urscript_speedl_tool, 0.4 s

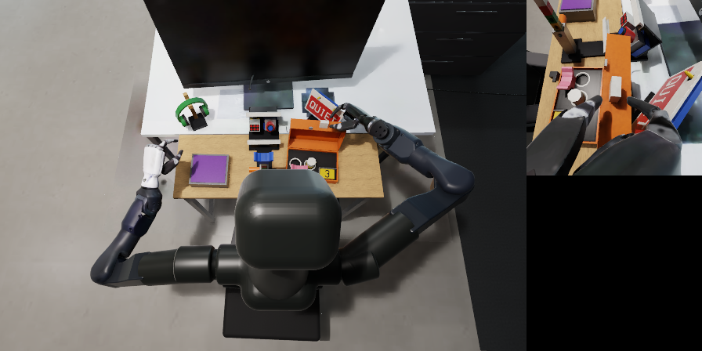R 236 938 519, -71 70 1, 5 4 100, 31, tips 16 92 171, 17 140 186, 0 92 117, -19 97 119, -36 103 117. L -303 893 402, 70 28 66, -26 -76 59, 32, tips -3 94 164, -3 144 176, 10 97 113, 24 100 112, 41 104 109. Camera 1138, -1 95 31, 100 1 0

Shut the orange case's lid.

speedl(in_tool([-0.008, -0.003, 0.003, 0.00, 0.00, 0.00]), a=5) # right
rq_move(176) # right
set_thumb([0.000, 0.000, 0.000]) # right
set_index([0.000, 0.000, 0.000]) # right
set_middle([0.000, 0.000, 0.000]) # right
set_ring([0.000, 0.000, 0.000]) # right
set_little([0.000, 0.000, 0.000]) # right
speedl(in_tool([0.002, 0.000, 0.000, 0.00, 0.01, 0.00]), a=5) # left
rq_move(156) # left
set_thumb([0.000, 0.000, 0.000]) # left
set_index([0.000, 0.000, 0.000]) # left
set_middle([0.000, 0.000, 0.000]) # left
set_ring([0.000, 0.000, 0.000]) # left
set_little([0.000, 0.000, 0.000]) # left
